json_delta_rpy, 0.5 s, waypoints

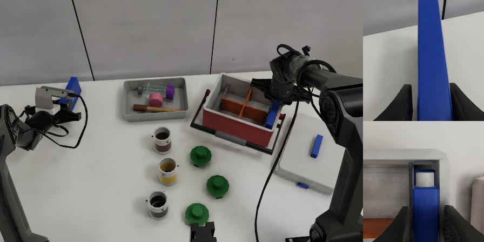R 427 -316 99, 29 -18 -94, -49 -87 2, 24. L 522 319 45, 83 -25 -50, -28 -96 1, 25. Camera -211 34 919, 58 -6 -81, -10 -99 0

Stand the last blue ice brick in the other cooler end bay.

{"right": {"position": {"x": 0.4, "y": -0.9, "z": 0.3}, "rotation": {"roll": -0.2, "pitch": 0.3, "yaw": 0.1}, "grip": 0.40}, "left": {"position": {"x": 1.0, "y": -0.2, "z": -0.4}, "rotation": {"roll": 1.0, "pitch": 0.4, "yaw": -0.3}, "grip": 0.00}}
